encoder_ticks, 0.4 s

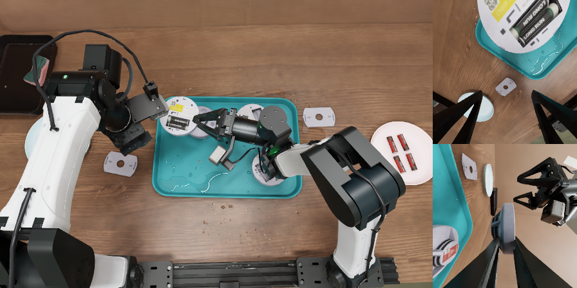R joints 28 120 46 72 -46 -98, 355 78 146, 28 96 -2, -12 5 99, 23. L joints -3 94 83 -71 3 57, 323 224 174, 13 -7 -99, -86 -51 -8, 77. Camera 63 35 809, 33 0 -94, -3 -100 -1
2368,3414,2574,2870,1530,928,23,2010,3120,2988,1244,2083,2692,77

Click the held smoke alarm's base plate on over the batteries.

2368,3414,2574,2870,1530,928,0,2120,3087,2884,1284,2077,2135,78
